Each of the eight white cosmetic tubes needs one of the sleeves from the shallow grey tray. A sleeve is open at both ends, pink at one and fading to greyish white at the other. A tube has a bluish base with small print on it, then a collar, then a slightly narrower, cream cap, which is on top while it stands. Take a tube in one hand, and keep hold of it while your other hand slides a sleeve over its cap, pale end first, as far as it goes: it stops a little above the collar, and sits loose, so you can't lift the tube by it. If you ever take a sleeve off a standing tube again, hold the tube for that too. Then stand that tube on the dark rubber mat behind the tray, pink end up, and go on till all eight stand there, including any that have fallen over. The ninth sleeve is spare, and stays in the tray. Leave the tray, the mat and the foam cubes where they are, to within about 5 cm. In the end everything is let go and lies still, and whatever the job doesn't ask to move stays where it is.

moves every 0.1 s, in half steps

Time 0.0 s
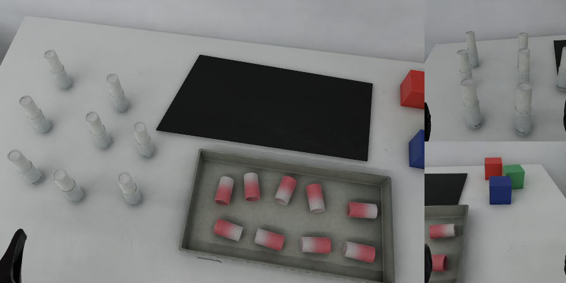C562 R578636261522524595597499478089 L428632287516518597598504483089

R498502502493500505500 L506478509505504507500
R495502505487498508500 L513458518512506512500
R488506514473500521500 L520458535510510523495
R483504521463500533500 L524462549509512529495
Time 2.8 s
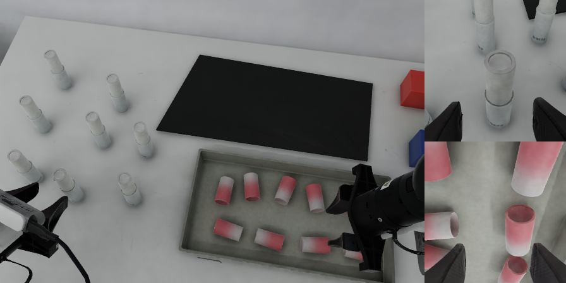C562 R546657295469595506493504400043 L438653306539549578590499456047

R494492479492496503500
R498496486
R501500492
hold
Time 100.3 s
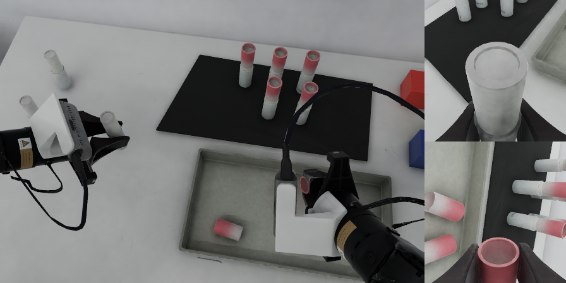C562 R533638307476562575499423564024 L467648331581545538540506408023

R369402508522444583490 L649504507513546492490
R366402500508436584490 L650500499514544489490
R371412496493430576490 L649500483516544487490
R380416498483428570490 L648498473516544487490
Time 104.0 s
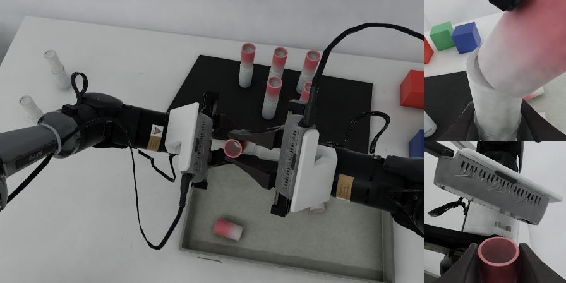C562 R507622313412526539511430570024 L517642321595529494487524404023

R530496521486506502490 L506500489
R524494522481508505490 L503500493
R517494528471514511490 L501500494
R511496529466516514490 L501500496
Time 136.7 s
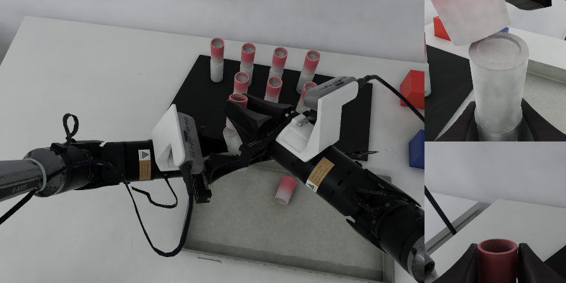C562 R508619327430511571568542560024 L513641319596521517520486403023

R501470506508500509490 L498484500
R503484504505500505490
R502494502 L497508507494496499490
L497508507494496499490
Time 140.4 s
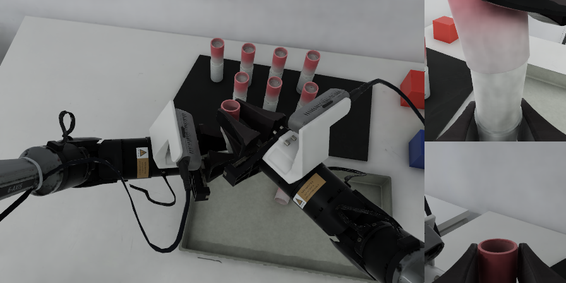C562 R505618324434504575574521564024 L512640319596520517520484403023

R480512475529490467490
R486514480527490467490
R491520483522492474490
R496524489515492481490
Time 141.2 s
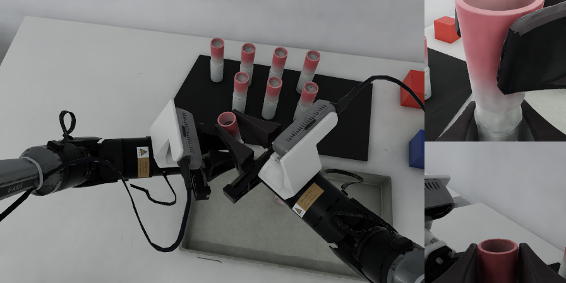C562 R505623322432504573572492568025 L513640319596521517521484403023

R498524490
R499520492
R499516492
R498514490
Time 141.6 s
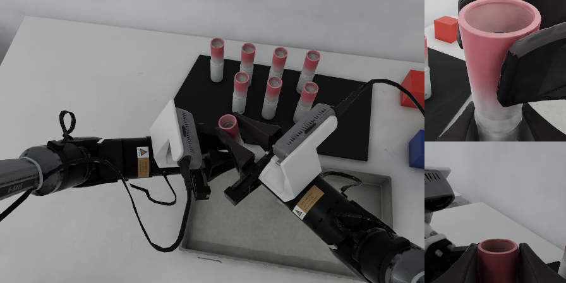C562 R505625322431504573572492569025 L513640319596521517521484403023

R499512492
R497512492
R497510492
R497510492
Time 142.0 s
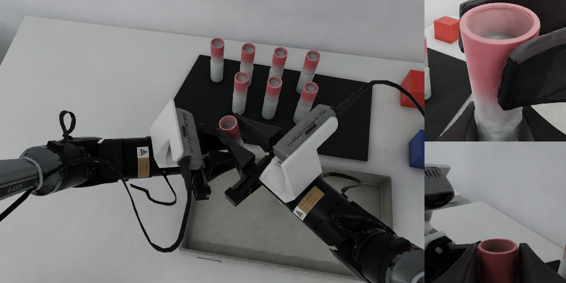C562 R505625321432504573572492569025 L513640319596521517520484403023

R497508492
R495508495
R495508495
R495506497
R497506496
R498504498
R498504498
R498504498
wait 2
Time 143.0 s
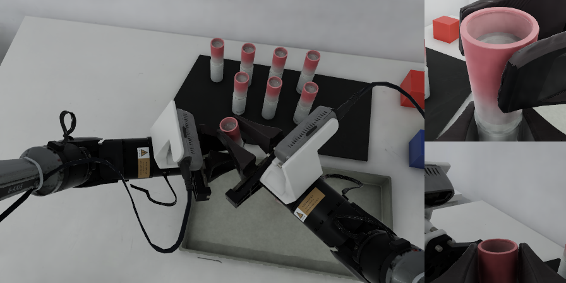C562 R505625321432504573572492569025 L513640319596521517520484403023

R500502498500498498514
R500502498500500500514
R516498487500500500507
R532490476
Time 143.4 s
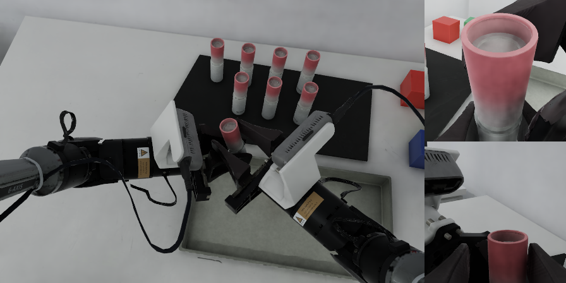C562 R506628319430507571571492570038 L513640319596521517520484403023

R569496450493514497500 L484498513502486498490
R596494431490524491500 L468496528504474497490
R622498429484540487515 L436496552508450499490
R637510434477552484515 L411498572513430504490
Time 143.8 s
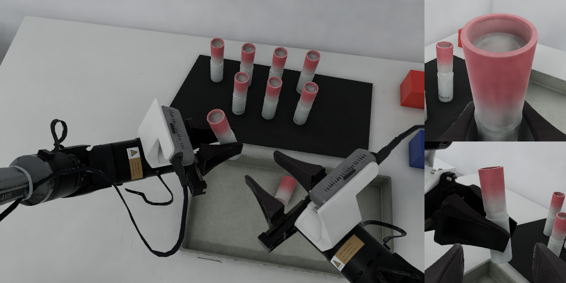C562 R517629308437515576576493564045 L509638322594517528531485406023

R647520436471560487514 L404504591516418513490
R649528436470562489508 L408508603517414519490
R641530437471560495500 L440516610509422527490
R632532439471556499500 L472524608501432530490
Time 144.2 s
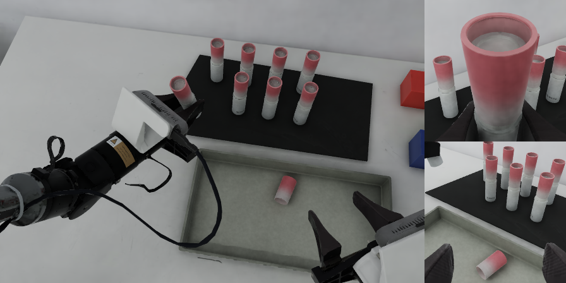C562 R543633294469533589594496534059 L493637342563520575577498436023

R604526454476544502500 L515540611486448527490
R577522467480532503500 L543562612473458521490
R544514484488518502500 L547596583472476515490
R522510496494510501500 L542616554480490512490
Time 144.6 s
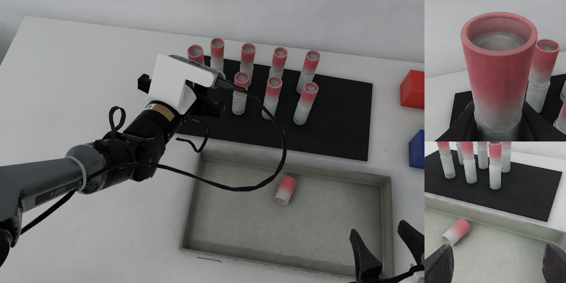C562 R554635288484540590598500517059 L496648360539535585591497460023

R509508503 L528606524489500508490
R507506505 L523582506497508509490
R503504506 L522544498505510505490
R503504506 L524518498509512503490
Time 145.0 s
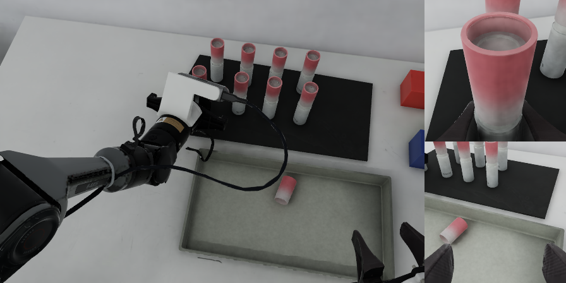C562 R555635288485541590599501516059 L496663362535541584593496463023

R503504506 L524500498511512502490
R501502506 L523500494507512505490
R501502504 L521500492505512505490
R501498504 L521500492505512505490
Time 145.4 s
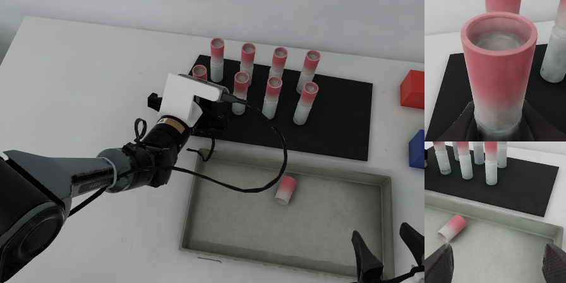C562 R555636288486542590599500516059 L497663363536539585593496463023

R501496504 L521500492505512505490
R501496504 L521500492505512507490
L519500493503512506490
L515500493501508504490
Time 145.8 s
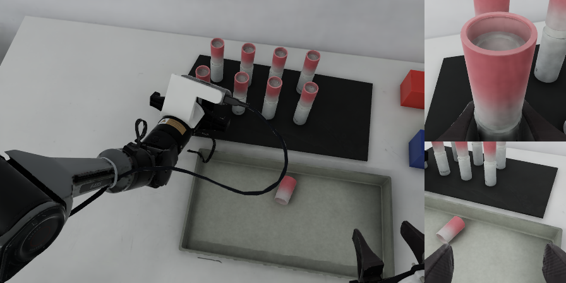C562 R555636288486541590599500516059 L498663362538537584591498459023

L511500494
L505502495
hold
hold
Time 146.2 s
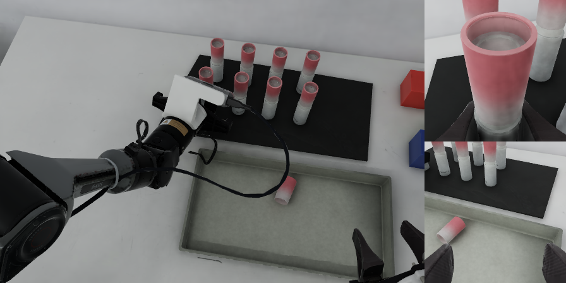C562 R555636288486541590599500516059 L499663362539538584591499458023

hold
hold
L500500500500500500522
L500500500500500500522
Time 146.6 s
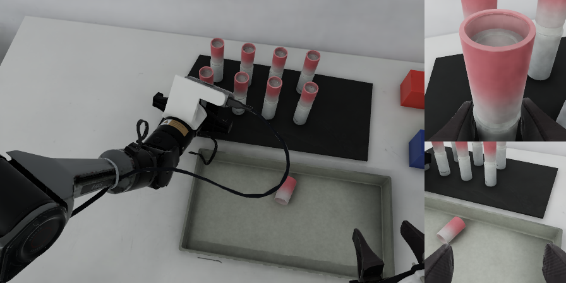C562 R555636288486541590599500516059 L499663361539538584591499458037

L491488483500500500514
L483474470
L465452437498504500500
L453430413498508500500
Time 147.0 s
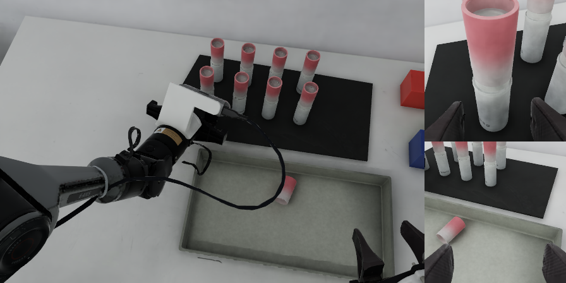C562 R555636288486541590599500516059 L496661354540541582590499456044

L439420391496512501511
L435424381494514501511
L430432376494516501511
L428438376496516501506
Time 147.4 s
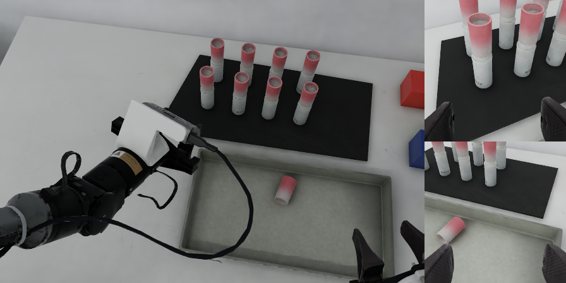C562 R555636288486541590599500516059 L487645333548543576585498447059

L430448384498514500500
L433454392500512500500
L448472420502508502500
L460486442502504502500
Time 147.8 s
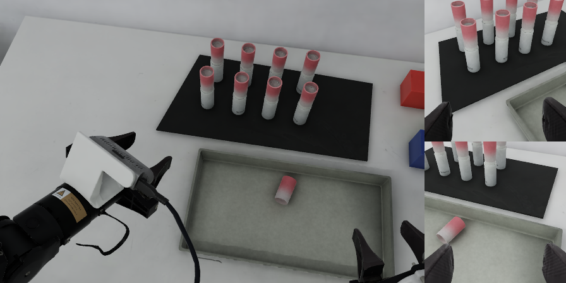C562 R555636288486541590599500516059 L478634315555540573580500440060

L475504472
L486516492
L492522503494496501500
L493524505492496501500
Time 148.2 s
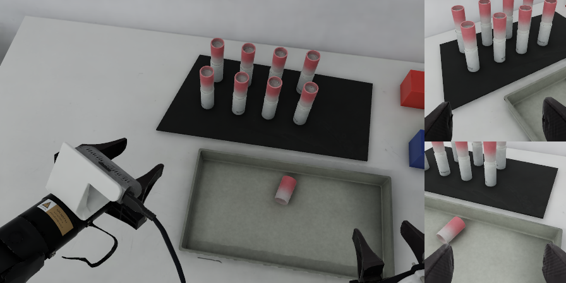C562 R555636288486541590599500516059 L476632312556539573579500439060

L493524507492496501500
L493524507494496501500
L495522505494496503500
L497516505
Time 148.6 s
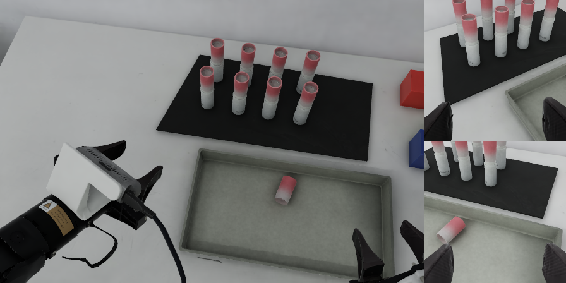C562 R555636288486541590599500516059 L475634313555540573580499440060

L499508504
L498504502
hold
hold
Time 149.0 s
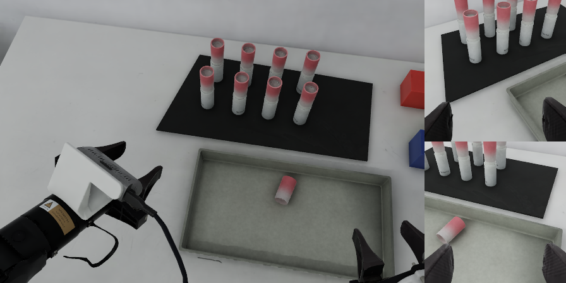C562 R555636288486541590599500516059 L475635313554541573580499441060

hold
hold
hold
hold
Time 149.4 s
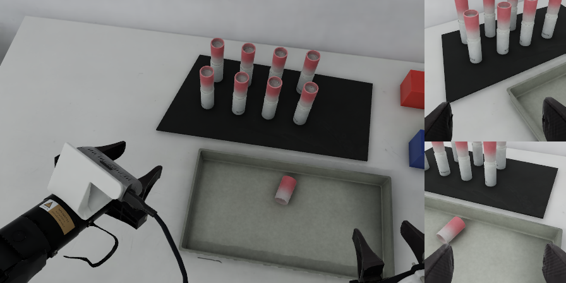C562 R555636288486541590599500516059 L475635313554541573581499441060

hold
hold
hold
hold
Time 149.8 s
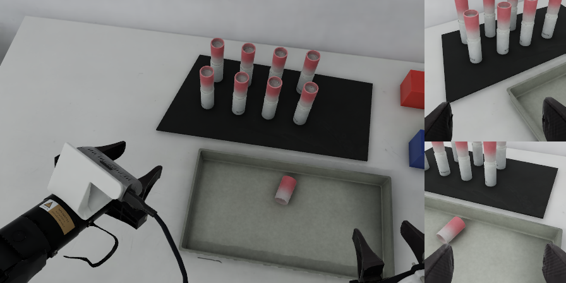C562 R555636288486541590599500516059 L475635313554541573581499441060

hold
hold
hold
hold
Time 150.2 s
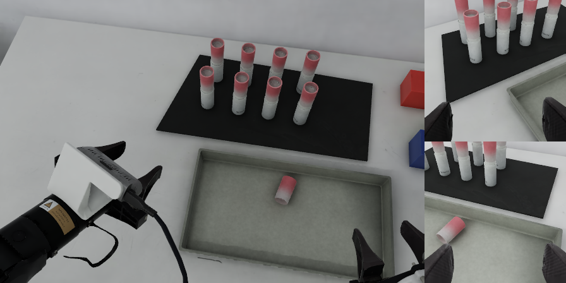C562 R555636288486541590599500516059 L475635313554541573581499441060

done
